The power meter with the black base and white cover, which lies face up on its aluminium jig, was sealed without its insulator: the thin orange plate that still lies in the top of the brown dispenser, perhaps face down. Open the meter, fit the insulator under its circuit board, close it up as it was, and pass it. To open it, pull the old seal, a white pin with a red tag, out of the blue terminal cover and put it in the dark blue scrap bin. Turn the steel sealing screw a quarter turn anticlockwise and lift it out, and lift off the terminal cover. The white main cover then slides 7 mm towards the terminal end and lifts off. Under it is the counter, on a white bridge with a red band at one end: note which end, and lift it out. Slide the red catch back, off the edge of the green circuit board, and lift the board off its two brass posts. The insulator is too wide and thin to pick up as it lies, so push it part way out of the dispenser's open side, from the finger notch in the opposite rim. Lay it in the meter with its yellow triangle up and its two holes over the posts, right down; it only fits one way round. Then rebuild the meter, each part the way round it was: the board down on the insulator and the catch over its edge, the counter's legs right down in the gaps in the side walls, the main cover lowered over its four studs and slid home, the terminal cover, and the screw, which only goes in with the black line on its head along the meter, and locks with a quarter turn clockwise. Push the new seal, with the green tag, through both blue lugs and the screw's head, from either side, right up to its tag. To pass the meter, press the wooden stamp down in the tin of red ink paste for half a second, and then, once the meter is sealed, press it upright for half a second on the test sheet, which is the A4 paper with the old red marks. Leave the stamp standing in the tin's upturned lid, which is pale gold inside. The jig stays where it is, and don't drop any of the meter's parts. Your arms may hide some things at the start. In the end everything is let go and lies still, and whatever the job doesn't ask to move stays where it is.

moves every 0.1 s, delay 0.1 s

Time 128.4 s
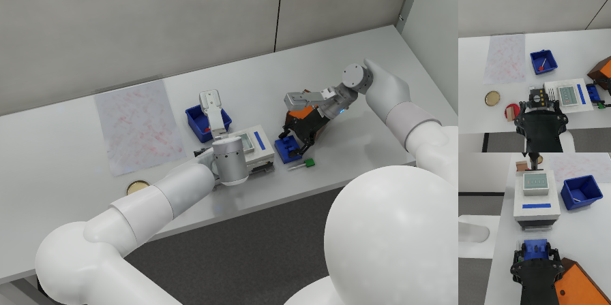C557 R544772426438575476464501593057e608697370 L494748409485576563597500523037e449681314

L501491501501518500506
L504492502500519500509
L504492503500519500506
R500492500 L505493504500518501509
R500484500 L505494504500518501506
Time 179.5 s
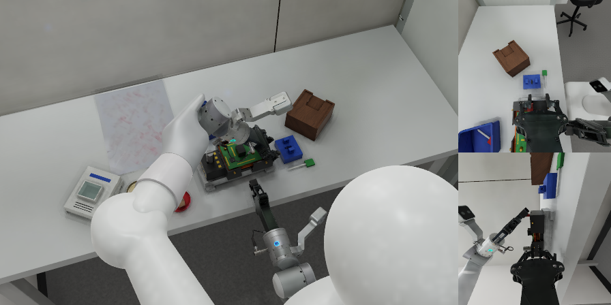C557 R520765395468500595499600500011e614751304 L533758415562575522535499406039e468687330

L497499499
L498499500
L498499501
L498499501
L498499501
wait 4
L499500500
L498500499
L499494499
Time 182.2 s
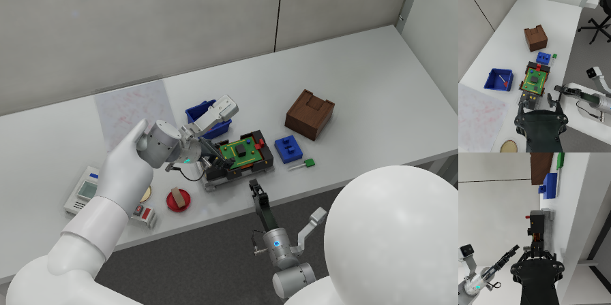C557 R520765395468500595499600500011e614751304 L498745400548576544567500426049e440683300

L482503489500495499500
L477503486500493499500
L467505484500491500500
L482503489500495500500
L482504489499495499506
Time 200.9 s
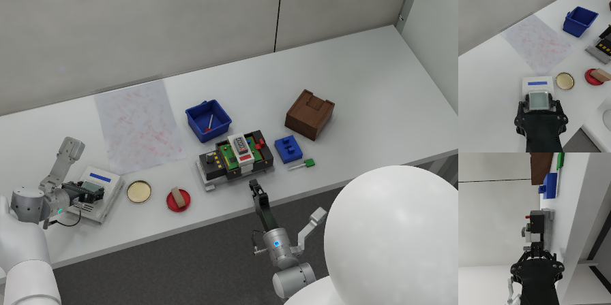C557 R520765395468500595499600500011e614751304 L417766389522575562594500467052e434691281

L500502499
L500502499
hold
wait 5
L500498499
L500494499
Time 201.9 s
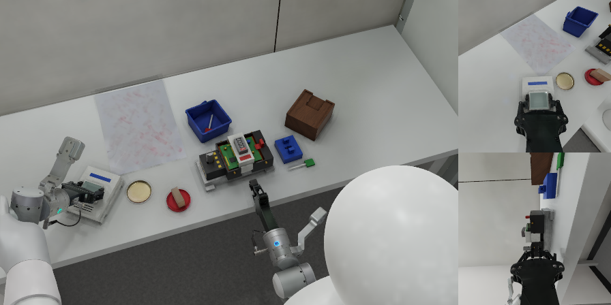C557 R520765395468500595499600500011e614751304 L417766389522576561594500467052e434691281

L513483503500504500490
L525472507501509500490
L537464513502511500490
L540463514501511500490
L544462515501512500490
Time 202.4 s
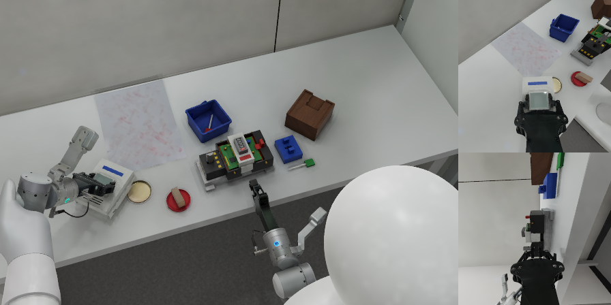C557 R520765395468500595499600500011e614751304 L430755391530577557589499454052e434688282

L546462516502511500490
L547464515502511500490
L547465515502512499490
L542469514501510499490
L536474513501508500490
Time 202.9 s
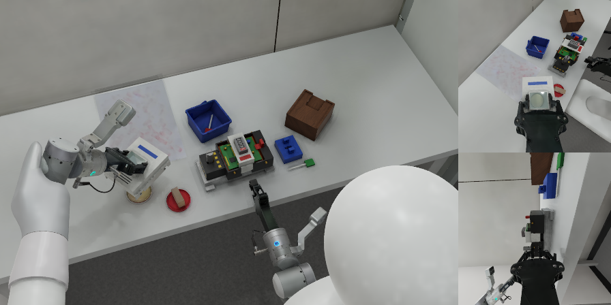C557 R520765395468500595499600500011e614751304 L452741397541576550579499438052e435683287

L533476511502508500490
L533477511502508500490e505499514
L533478511501508500490e506500516
L536479511501508499490
L521486507501505499490
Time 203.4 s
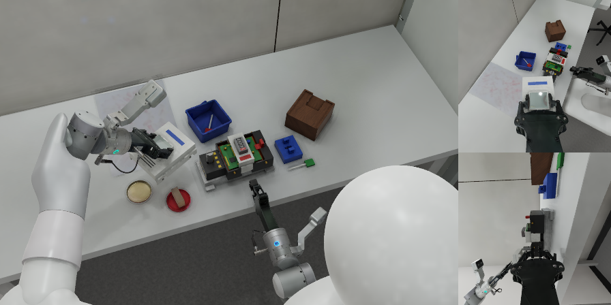C557 R520765395468500595499600500011e614751304 L468732402547576545570499428052e437682295

L520485507501504500490
L526484509501506500490
L536481511501508500490
L535483511501508500490
L535484510501508500490
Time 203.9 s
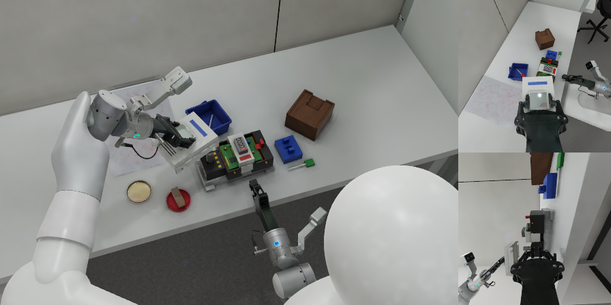C557 R520765395468500595499600500011e614751304 L481726406551576540562499421052e441680302

L535485510501508499490
L536489511501507499490
L536492511501507500490
L537494511501508500490
L535502510501508500490
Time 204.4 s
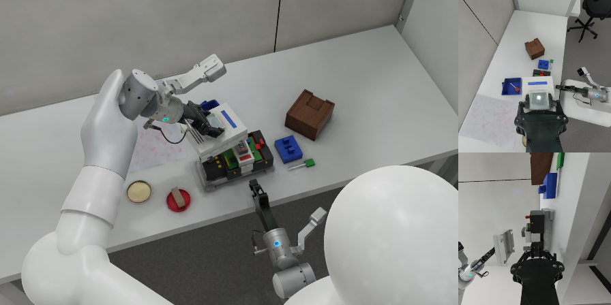C557 R520765395468500595499600500011e614751304 L499723410556576533551499414052e448678312

L533511509501508500490
L531516508500508499490
L521522505500507499490
L512524503500506500490
L506523502500504500490
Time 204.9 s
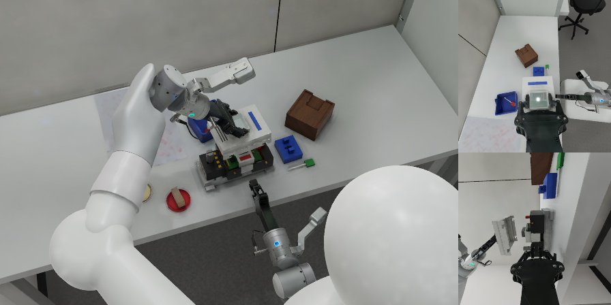C557 R520765395468500595499600500011e614751304 L511732414560576526540500408052e455681321

L506517502500504499490
L504514501500503499490
L503508501
L502506501e502497502
L501506501e502496502
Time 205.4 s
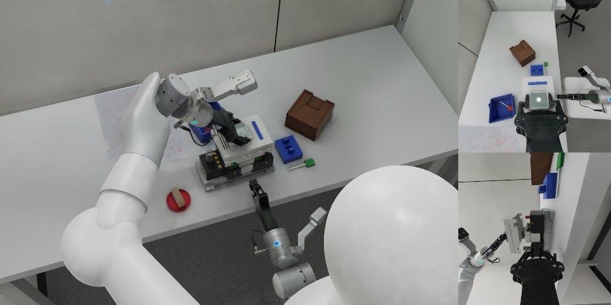C557 R520765395468500595499600500011e614751304 L513739414562575523536499407052e458684323

L500505501
L501503502
L501504501
L501506501
L501503501
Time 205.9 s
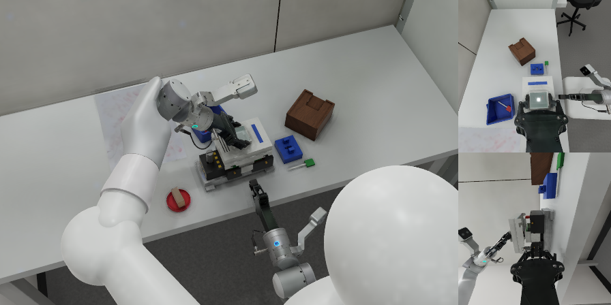C557 R520765395468500595499600500011e614751304 L512743414561576523536499407052e458684323

hold
L501498501
L501498501
L501498501
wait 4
L500501500
L500503500500501500490
L500505499
L500508499
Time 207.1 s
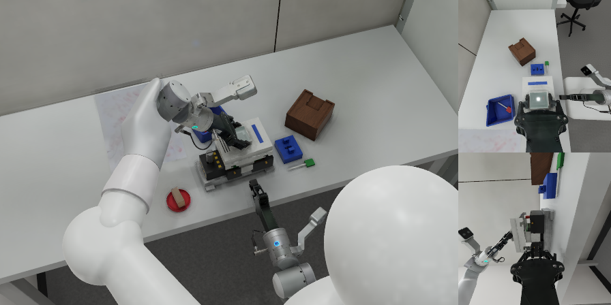C557 R520765395468500595499600500011e614751304 L513743414562575523535500406052e458685323

L499510499
L499510499
L499509499
L500509499
L500509499
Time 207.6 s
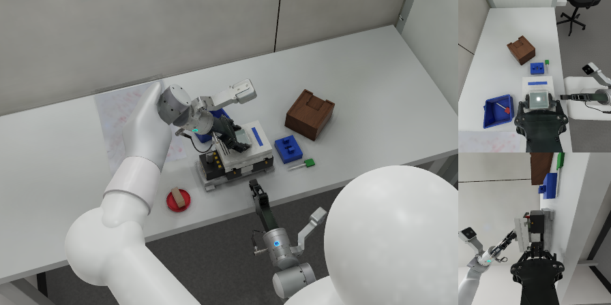C557 R520765395468500595499600500011e614751304 L512747414562575523535500406052e459686323

L500510499
L499510499
L499510499
L499510499e501499501
L500509500e502498502
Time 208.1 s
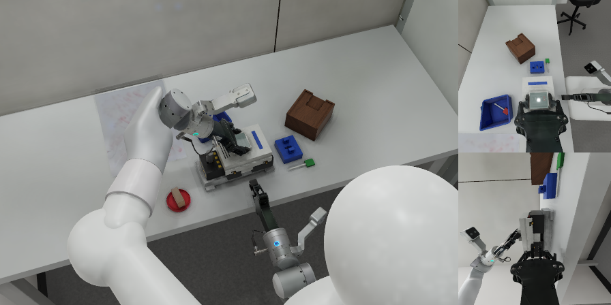C557 R520765395468500595499600500011e614751304 L513751414562575523535499406052e459688324

L499506500
L499503500
L499502499
L499502499
L499502499
L498502499
L498502499
L498502499
L499502500
L499502500
L501501501
L504501502
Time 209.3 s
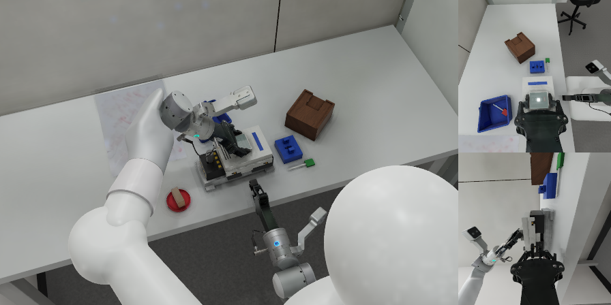C557 R520765395468500595499600500011e614751304 L513752414562575523535500406052e460687324

L506500502
L500500500
L500500500
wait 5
L502499501
L505499502
L504499502
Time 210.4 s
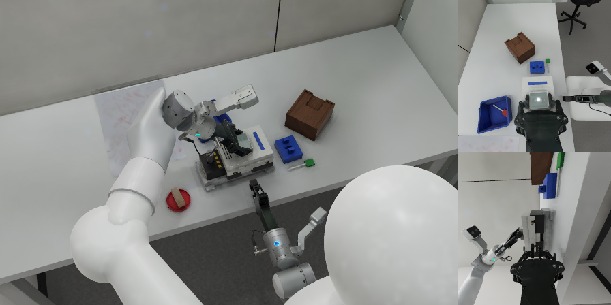C557 R520765395468500595499600500011e614751304 L514752415561576523535499406052e460687325

L503499501
L500500500
hold
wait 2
R500494500 L500500500500500500516
R500488500 L500500500500500500516
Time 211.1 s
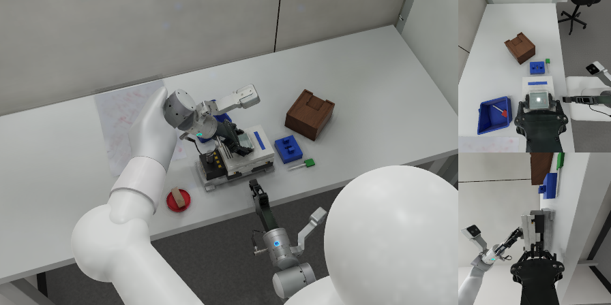C557 R520765394468500595499600500011e616750305 L514752415561576522535499406052e461687325

R500485501504494495500 L500500500500500500515
R500487501508488490500 L501499500500500500505
R502488503510486488508e533492517 L501491500
R502486504511486489508e532490516 L501483500
R506486507510486489510 L499483501501492499496
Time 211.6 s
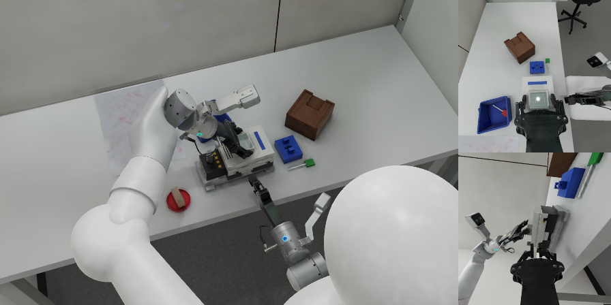C557 R519758395450495587512598513017e626747313 L514750415561576522535499406067e459687323

R507486509510486488505 L497489501501484499500
R507484510511486489507 L495494497500481500492
R507485510510486489505 L496496496500481500494
R508486511510486488507 L495496495500482499491
R509486513511487488505 L494497495500482499494
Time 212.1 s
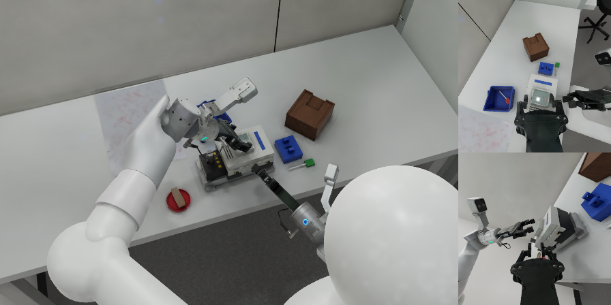C557 R522752399428494570526590534026e641738324 L511746415550576542564500423058e451688316

R510487514511487489507 L493497495500482499491
R510488515511487489505 L493497494500482499494
R511489516511487489508 L492497494500481499491
R512489516511487488505 L492498494500481499494
R512491517511487488507 L492499494500482499491
